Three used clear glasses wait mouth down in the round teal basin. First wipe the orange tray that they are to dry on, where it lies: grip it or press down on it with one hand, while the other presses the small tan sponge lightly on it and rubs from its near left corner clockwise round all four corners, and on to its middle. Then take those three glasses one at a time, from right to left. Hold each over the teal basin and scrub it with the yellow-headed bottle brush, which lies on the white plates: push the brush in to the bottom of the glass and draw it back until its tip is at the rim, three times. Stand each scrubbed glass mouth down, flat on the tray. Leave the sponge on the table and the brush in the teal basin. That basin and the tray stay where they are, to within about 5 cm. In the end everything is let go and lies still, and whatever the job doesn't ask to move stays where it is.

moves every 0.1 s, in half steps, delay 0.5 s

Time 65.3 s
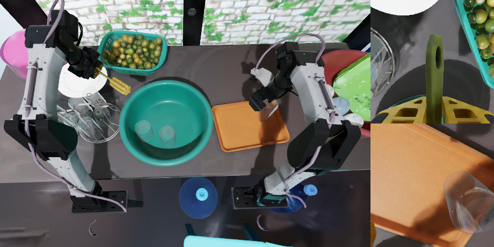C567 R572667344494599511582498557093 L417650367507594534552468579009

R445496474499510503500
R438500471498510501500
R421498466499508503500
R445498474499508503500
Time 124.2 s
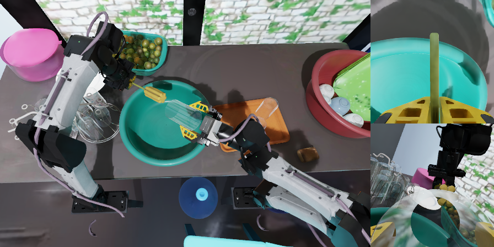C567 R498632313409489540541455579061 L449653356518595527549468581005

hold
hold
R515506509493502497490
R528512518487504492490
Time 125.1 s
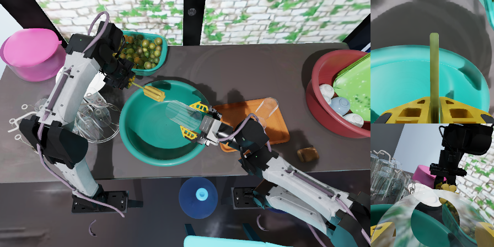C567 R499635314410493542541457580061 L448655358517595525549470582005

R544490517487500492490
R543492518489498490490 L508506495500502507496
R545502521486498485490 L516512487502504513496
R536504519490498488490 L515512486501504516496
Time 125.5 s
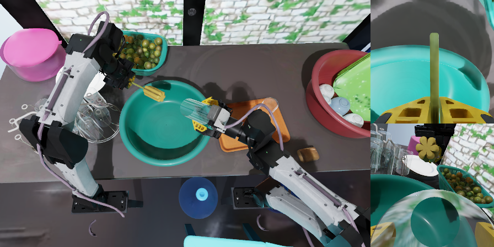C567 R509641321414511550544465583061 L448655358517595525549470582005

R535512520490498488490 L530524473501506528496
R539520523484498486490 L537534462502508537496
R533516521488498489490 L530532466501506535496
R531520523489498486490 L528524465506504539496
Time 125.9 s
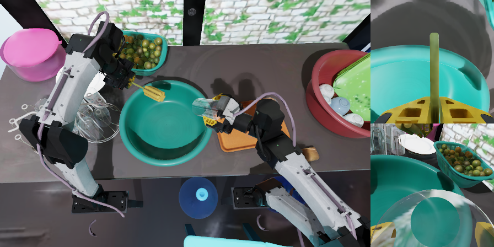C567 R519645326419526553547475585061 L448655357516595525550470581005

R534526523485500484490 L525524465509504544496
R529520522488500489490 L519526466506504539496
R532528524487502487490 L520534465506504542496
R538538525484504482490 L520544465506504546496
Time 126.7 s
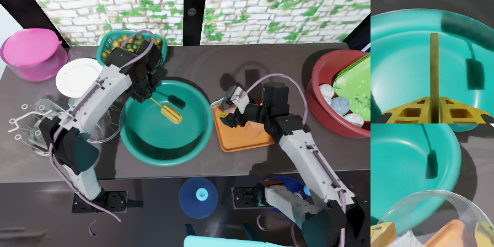C567 R533658334431555548551489585061 L461661348493596527566485574005

R526526519491502489490 L497570488503500519496
R525532517489504490490 L494572487501500516496
R526538519486504490490 L493578493503500512496
R530548524482506488490 L490590492502500511496
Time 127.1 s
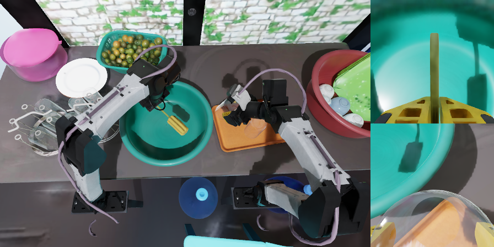C567 R540667337440568542554495584061 L465670344478593528570495571005

R525542517486504490490 L490578488499500513496
R517538511493502493490 L487570484498500511496
R509534506 L492560488499500510496
R503536505 L491556487499500510496
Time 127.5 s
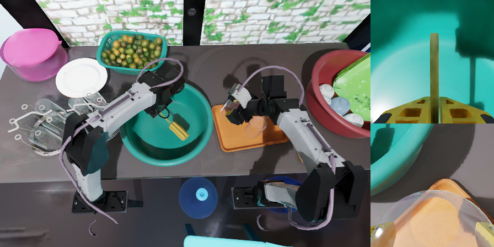C567 R544673340447575539556498583061 L466680344475592529570497571005

R502542496 L491550487499500510496
R502546484491498501490 L491544487501500509496
R501542483489498502490 L492538488501500509496
R500536486492498503490 L491534487501500509496
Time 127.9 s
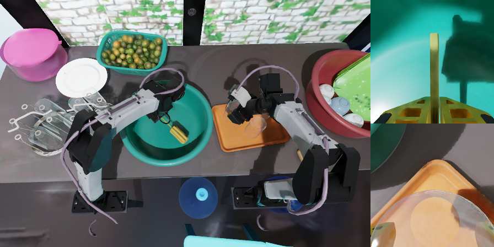C567 R548680342453581534559500581061 L466691344474592529570497571005

R500534486495498503490 L491534487499500510496
R500536486495498503490 L491532487499500510496
R500536486493498504490 L492534488501500509496
R500532486492498503490 L491530487501500509496
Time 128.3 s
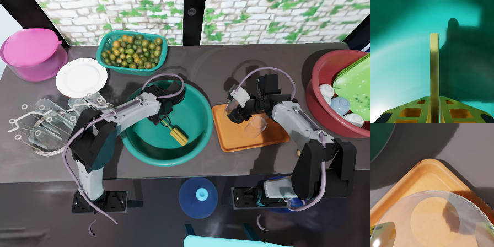C567 R549684344454582535559498581061 L466697344474592529570497571005

R499526484493498504490 L491522487499500510496
R499520484495498503490 L491518487499500510496
R498518482495498503490 L492514488501500509496
R499516484495498503490 L492512488501502509496
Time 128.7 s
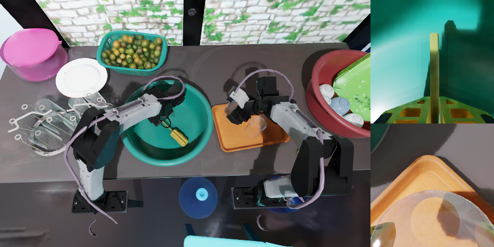C567 R549687344455582536559498580061 L466700344474592529570498572005

R497516485495498503490 L492512488501502509496
R497512488496498505490 L493510490502500506496
R497506492 L494508494
R497506492 L494506494
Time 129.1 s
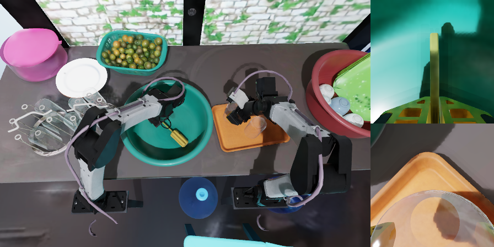C567 R549689344455582535560498580061 L466701344473592528570498572005

R496506493 L495506496
R496506493 L495504496
R496504493 L498502497
R498506494
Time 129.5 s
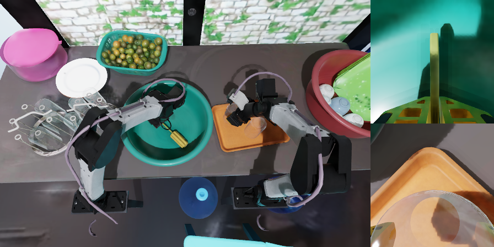C567 R549690343455582534560499580061 L465702343472592529570499572005

R498504494
R498504494
R498504494
R499504496
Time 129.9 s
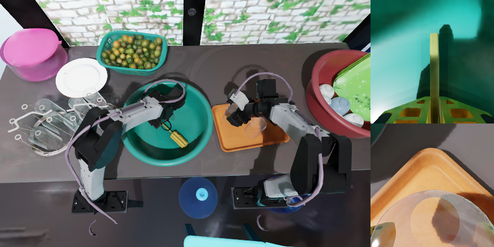C567 R549690343454582534559500581061 L465703343471591529569499572005

R499504496
R499504496
R499504496
R499504496
R499504496
R501504497
R501504497
R501504497
R501504497
R501504497
R501504497497500499534 L498500501500500500534
R501504497497500499534 L498500501500500500534
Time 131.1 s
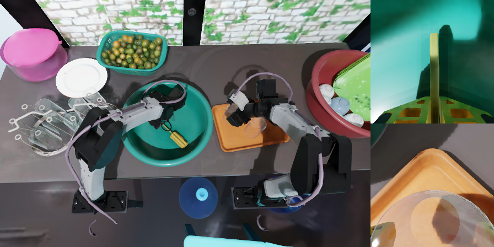C567 R549690343453582534559500581061 L465703342470591529569499572005

R500500500499500498526 L504498502501498497520
R501484516507500500500 L508494505501498494500
R502482518509502499500 L508496505501496494500
R502482518509500499500 L507496503501496494500
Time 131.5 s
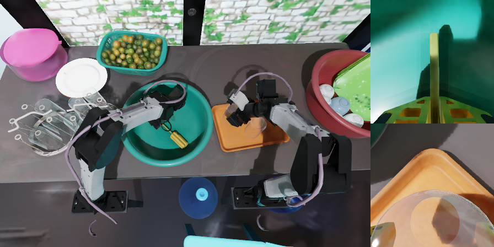C567 R549690343453582534559501581065 L465703342470591529570500571011

R501482516509500499500 L508496505501496494500
R501482516509500499500 L508496505
R504468514507500500500 L510474501
R510454508506500498500 L515452497
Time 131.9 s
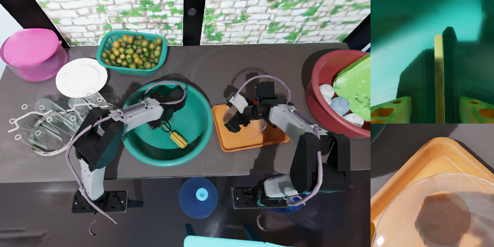C567 R549693340453583530559504581093 L464703342468590529571502571037

R518424495 L522410493
R526400488 L530376490506500494500
R531384492509500499500 L537348490511500491500
R531380492510498501500 L538334492515500486500
R520414494508498502500 L529362498515498486500
R511448498508496502500 L522400500513498487500
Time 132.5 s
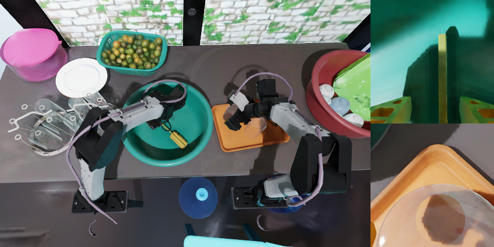C567 R549689341453583530559504581093 L464701341467591526570505571037

R504476495 L512436500511498491500
R506484494 L508450497507500493500
R505484497 L507452496507500493500
R505482497 L508454497507500493500
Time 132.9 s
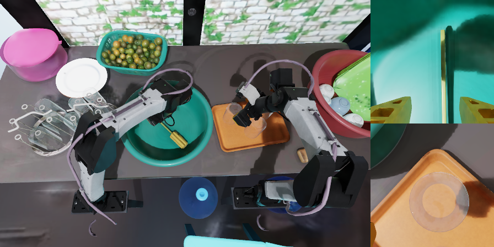C567 R554671339454583531560503580093 L468682338466591525570507571037

R504484495 L507456496506500494500
R504484495 L507456496506500494500
R502484496 L506460498506500494500
R503486498 L506470498506500494500
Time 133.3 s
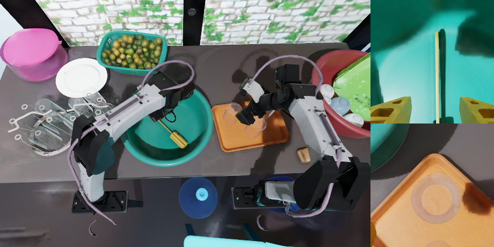C567 R555667339453582532559502580093 L470674338467591527570504571037

R502488496 L504476499506500494500
R502490496 L503480498504500495500
R502490496 L503480498
R502490496 L503480498504500495500
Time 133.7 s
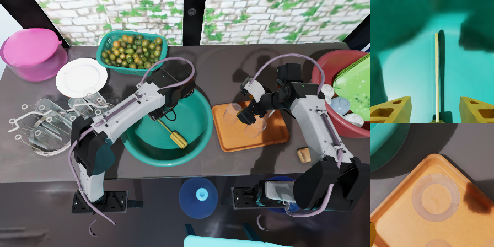C567 R555666338453582532559502581093 L470670337468591527570503571037

R501492497 L503482498
R501494497 L502482496
L501484497
L499484498
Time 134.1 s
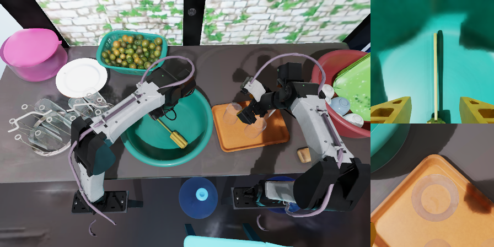C567 R555666338453582532559502581093 L471669337468591528570502572037

L500486500
L500490500
hold
hold
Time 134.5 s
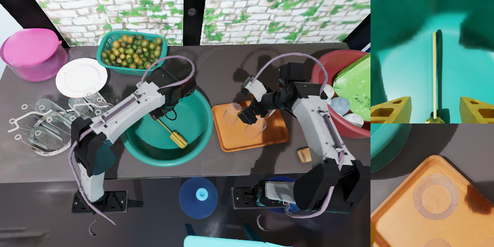C567 R556664338453582533559502581093 L471668337469591528570502572037

hold
hold
hold
hold
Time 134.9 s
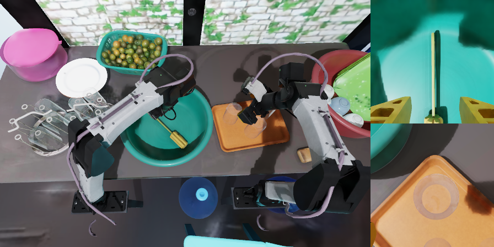C567 R556664338453582533559502581093 L471666337470591530570499572037

hold
hold
hold
hold
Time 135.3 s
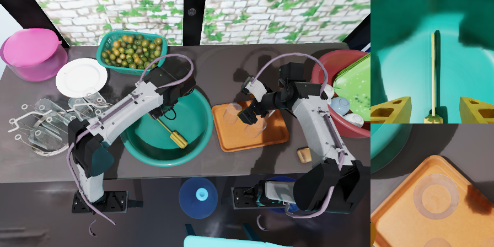C567 R556664338453582533559502581093 L471666337470591530570499572037

hold
hold
hold
hold
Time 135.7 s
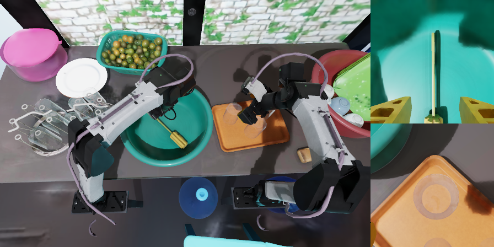C567 R556664338453582533559502581093 L471666337470591530570499572037

done
